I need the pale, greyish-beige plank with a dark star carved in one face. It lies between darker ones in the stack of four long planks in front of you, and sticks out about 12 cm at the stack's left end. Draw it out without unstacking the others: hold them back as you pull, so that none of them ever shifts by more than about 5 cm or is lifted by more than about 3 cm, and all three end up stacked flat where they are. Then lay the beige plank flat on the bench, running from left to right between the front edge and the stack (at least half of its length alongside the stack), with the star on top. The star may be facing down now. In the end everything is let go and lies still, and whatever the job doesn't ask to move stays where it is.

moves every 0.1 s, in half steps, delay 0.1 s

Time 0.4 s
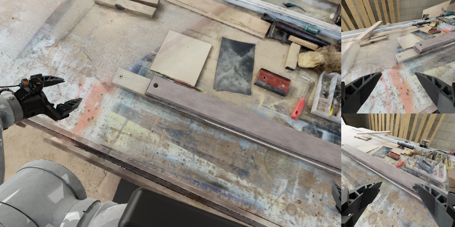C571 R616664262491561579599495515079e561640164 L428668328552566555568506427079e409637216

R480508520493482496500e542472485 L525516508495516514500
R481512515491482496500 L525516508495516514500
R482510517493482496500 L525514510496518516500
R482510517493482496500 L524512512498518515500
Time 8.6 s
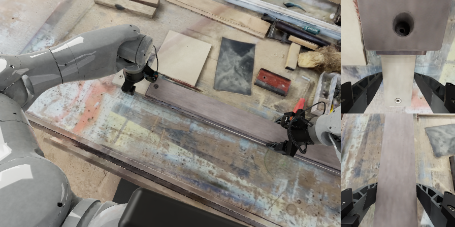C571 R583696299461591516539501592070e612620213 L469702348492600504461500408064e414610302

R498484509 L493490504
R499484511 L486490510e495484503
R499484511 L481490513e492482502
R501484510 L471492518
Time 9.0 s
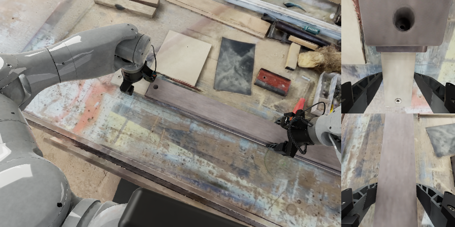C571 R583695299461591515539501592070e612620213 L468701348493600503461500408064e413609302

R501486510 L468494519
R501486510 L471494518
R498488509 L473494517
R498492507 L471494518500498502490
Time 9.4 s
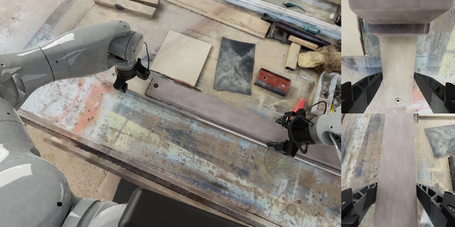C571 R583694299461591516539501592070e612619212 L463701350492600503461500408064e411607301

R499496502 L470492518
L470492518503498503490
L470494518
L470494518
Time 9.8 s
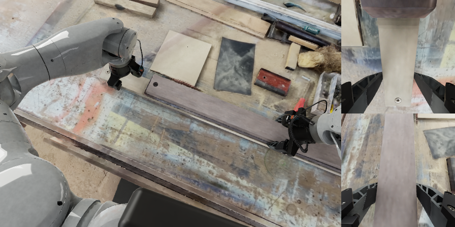C571 R583693300461591516539500592070e612619213 L457701353491599503461499408064e409606300

L468494519
L471494518
L473494517
L471494518502498501490
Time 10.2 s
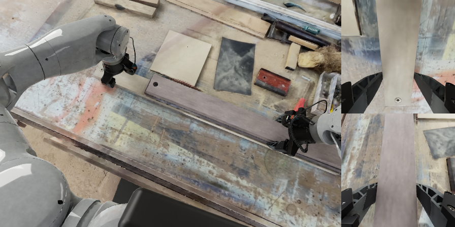C571 R583693300461591516539500592070e612619213 L451701355490599504461499408064e407606299

L470492518
L468492519503498503490
L468494519
L470494518
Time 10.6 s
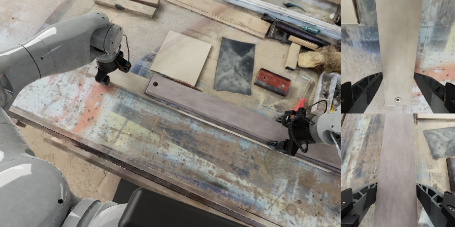C571 R583693300461591516539500592070e612619213 L446701357489599504461500408064e406605298

L468494519
L471492518
L471492516502498501490
L470492518
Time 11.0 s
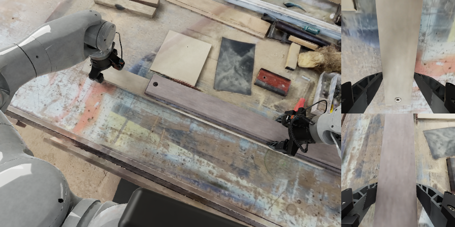C571 R583693300461591516539500592070e612619213 L441701359489599504461499408064e405605298

L468494519503498503490
L468494519
L470494518
L468492519
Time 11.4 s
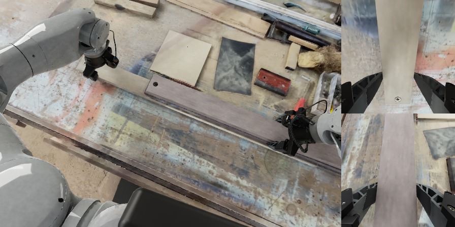C571 R583693300461591516539500592070e612619213 L436701361487599505461499408064e405604297

L468492519502500501490
L470492518
L471494516503498503490
L469494516
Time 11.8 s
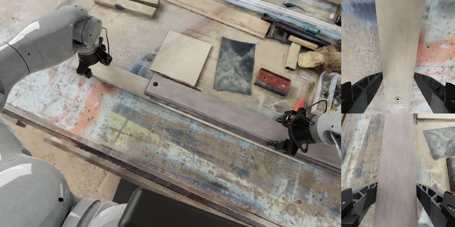C571 R583693300461591516539500592070e612619213 L430701364487599505461500408064e404604297

L468492519
L466492519
L468492519
L468492519503498503490
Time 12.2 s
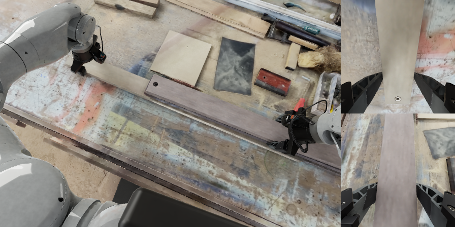C571 R583693300461591516539500592070e612619213 L425701366486599506461500408063e404604296

L468492519
L471492518
L471494516
L470494518
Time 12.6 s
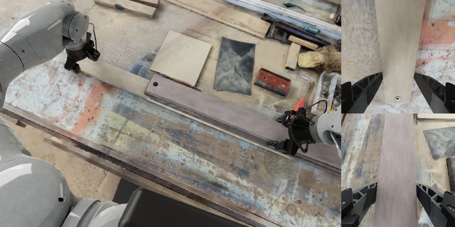C571 R583693300461591516539500592070e612619213 L419701369485599506461500408063e404604296

L470494518502498501490
L469492516
L469492516503500503490
L468492519
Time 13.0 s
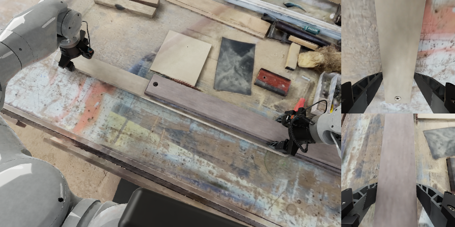C571 R583693300461591516539500592070e612619213 L414701371484598507461500408063e404604297

L469494516
L471494516
L471494516
L469492516501498504490
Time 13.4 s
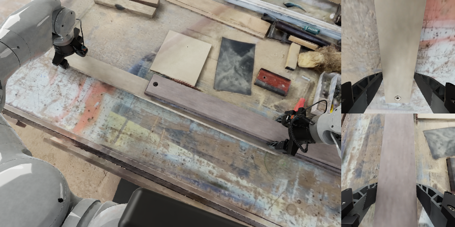C571 R583693300461591516539500592070e612619213 L408701373483598507460500408063e405604297

L469492516
L469492516
L467494517
L467494517
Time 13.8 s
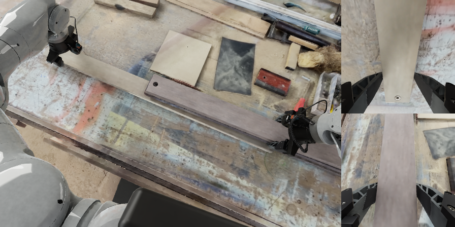C571 R583693300461591516539500592070e612619213 L402701376482598507461499408063e406605298

L469492516503498503490
L469492516e504510501
L471492516e507512502
L470498510
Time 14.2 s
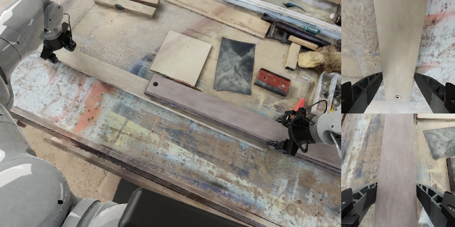C571 R583693300461591516539500592070e612619213 L397700378481598508460500408063e408606300

L468496512
L468496512502498501490
L472498513
L476502510
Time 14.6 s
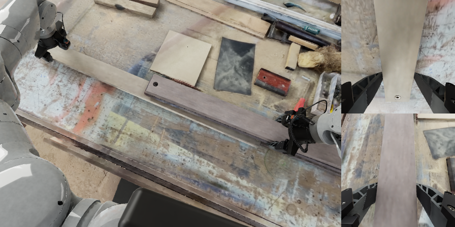C571 R583693300461591516539500592070e612619213 L392701380481598508460500408063e410607301

L483512506
L488518503
L492512500501498504516
L491502498500498502516
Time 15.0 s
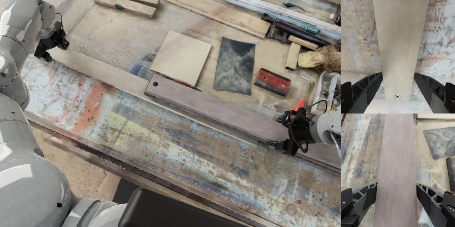C571 R583693300461591516539500592070e612619213 L390703382480597509461501408067e414609303

L495500497498498500512
hold
hold
hold
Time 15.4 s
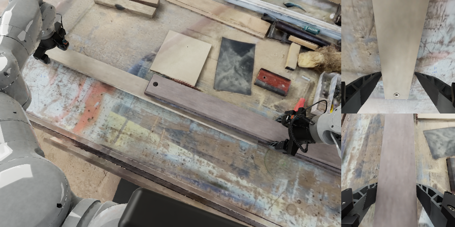C571 R583693300461591516539500592070e612619213 L390704381479597509461500408078e414609303

hold
L502486500
L504474499
L505470503
L507472504
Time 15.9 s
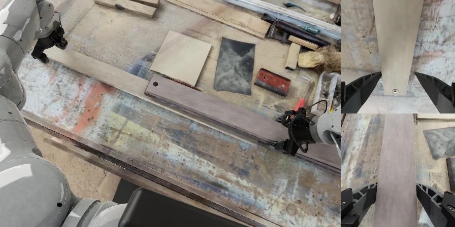C571 R583693300461591516539500592070e612619213 L390700381479597508462499408078e411608302

L507474502
L507476502
L504480501
L505482503
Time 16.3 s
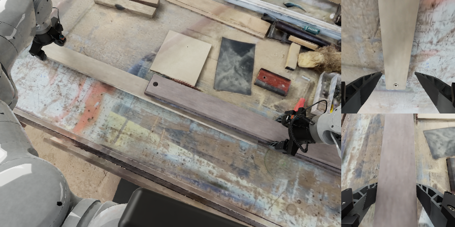C571 R583693300461591516539500592070e612619213 L390696380479597508462499408078e409605301

L502482501
L505484503
L503488503
L505488503
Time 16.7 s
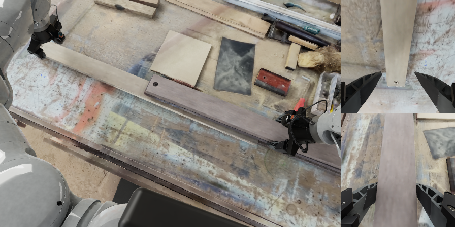C571 R583693300461591516539500592070e612619213 L391693380479598508462499408078e408604300

L502488501
L502488501
L502488501
L502490501
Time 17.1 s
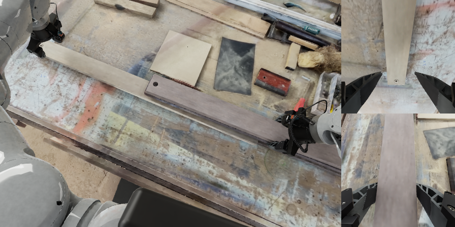C571 R583693300461591516539500592070e612619213 L391691380479597508462499408078e407603299

L502490501
L500490502
L501490504
L502490501
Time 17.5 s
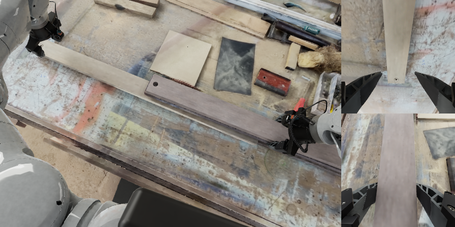C571 R583693300461591516539500592070e612619213 L391689380479597508462499408078e406602299

L502490501
L502490501
L502490501
L502490501
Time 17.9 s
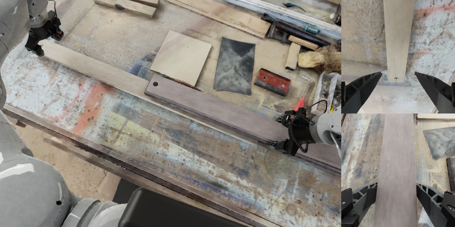C571 R583693300461591516539500592070e612619213 L392688380479597508462499408078e405602298

L500492502
L501494504
L500496502
hold
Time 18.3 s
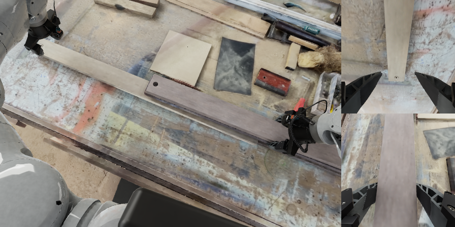C571 R583693300461591516539500592070e612619213 L392687380479598508462500408078e405601298

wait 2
L515500502501500498500e498500499
L553506505504502493500e498498499
L606512502504504484500e498498500
L650514488500506477500e500498502
L680512470497506474500e500496502
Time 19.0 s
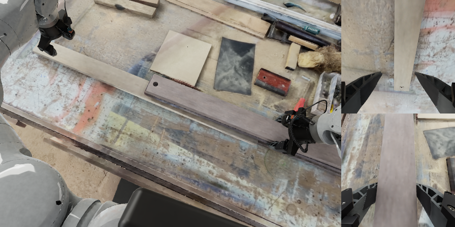C571 R583693300461591516539500592070e612619213 L411689380490599510462506408078e405601298

L693510448495506472500e500496502
L694508421489506472500e500496502
L678504398483506475500e500496502
L655500388482506480500e500496500
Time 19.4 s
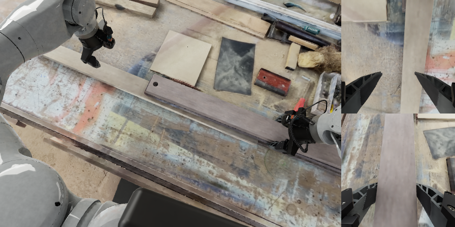C571 R583693300461591516539500592070e612619213 L451690365511599503462506408078e405600298

L625496392483506484500e500496500
L588494409485504489500e500496500
L547496442491502496500e500498500
L519498477e500500500
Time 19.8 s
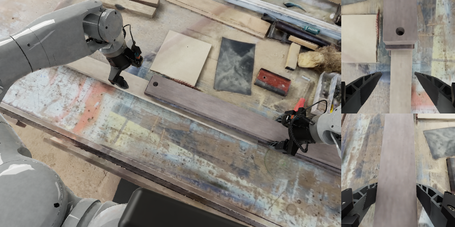C571 R583693300461591516539500592070e612619213 L469689348519598493460501408078e405600298

L505500495
hold
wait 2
L498514499
L498526499
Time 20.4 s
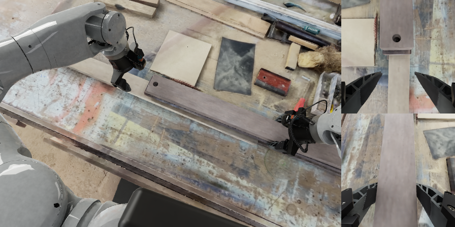C571 R583693300461591516539500592070e612619213 L471689346519598492460501408078e405600298

L493532498
L493532498500502502500
L493532498
L495528497
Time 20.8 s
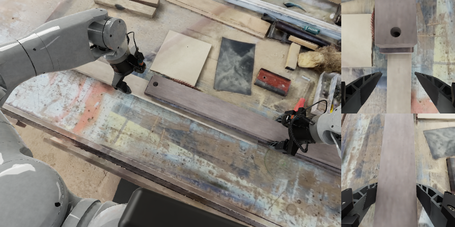C571 R583693300461591516539500592070e612619213 L470695346519598493459501409078e406602299

L493530498
L494532500499502502500
L493526498
L496518499
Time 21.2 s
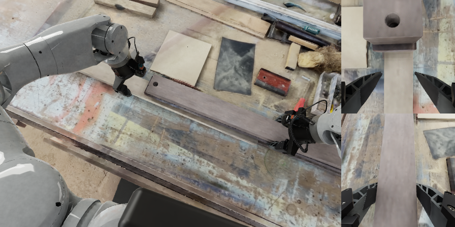C571 R583693300461591516539500592070e612619213 L470700346518598492458500409078e407603299

L496518499
L496512499500500500469
L496506499500500500469
L496502499500500500482
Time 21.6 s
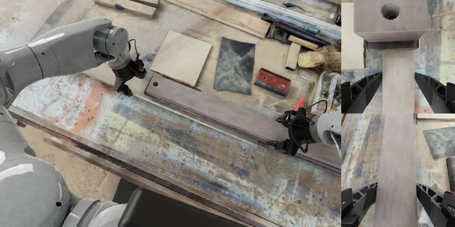C571 R583693300461591516539500592070e612619213 L469702346518598492458500409066e408604300

L496502499500500500482
L496502499500500500482
L496500499500500502490
L495496497
L494494493501500504490
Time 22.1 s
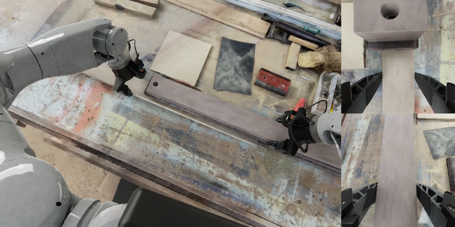C571 R583693300461591516539500592070e612619213 L469702346518598492458500409066e407604299

L495492489
L496492483
L495492479500500500490
L496492478
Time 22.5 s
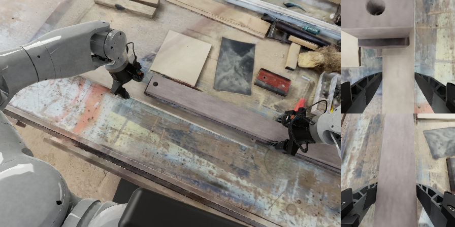C571 R583693300461591516539500592070e612619213 L467702343516598492459499409066e405603298

L498494476
L496494476502498500490
L496494476
L496494476
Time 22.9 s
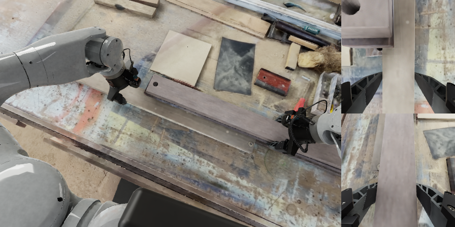C571 R583693300461591516539500592070e612619213 L464701338515599493460499408066e401602295

L495496474
L495494474
L496494476
R500502500 L498494478501498498490
